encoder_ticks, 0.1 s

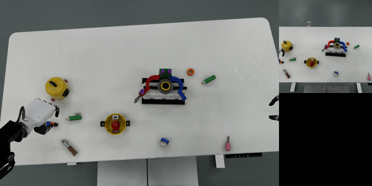R joints 65 -97 -5 103 -57 9 15, 332 -374 220, 12 80 -59, 98 -18 -5, 32, tips -42 124 188, -44 175 205, -49 122 151, -69 128 142, -89 134 133. L joints -84 74 37 -105 87 6 3, 333 331 79, -6 -28 -96, 93 -37 5, 27, tips 37 98 198, 41 160 210, 44 111 155, 65 115 148, 87 119 142. Camera 158 27 959, 30 0 -95, 0 -100 0
2792,948,1995,3215,1399,2148,2219,32,-42,124,188,-44,175,205,-49,122,151,-69,128,142,-89,134,133,1098,2890,2469,852,3042,2113,2080,27,37,98,198,41,160,210,44,111,155,65,115,148,87,119,142

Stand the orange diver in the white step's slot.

2792,948,1995,3215,1399,2148,2219,36,-42,125,188,-45,174,205,-49,122,151,-69,128,142,-89,134,133,1121,2894,2473,871,3002,2135,2098,33,37,98,198,41,159,210,44,111,155,65,115,148,87,119,142
